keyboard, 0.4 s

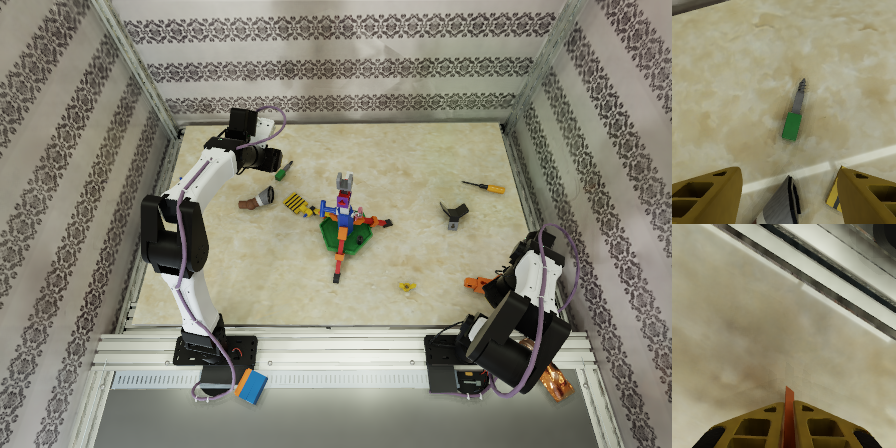R 382 916 291, 1 100 0, -88 0 -48, 4. L -215 805 662, 15 80 59, 96 3 -28, 50. Camera 966, -2 87 49, 100 2 0

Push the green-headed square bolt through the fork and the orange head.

R> x4 L> a6 f27 w7 e5 x1
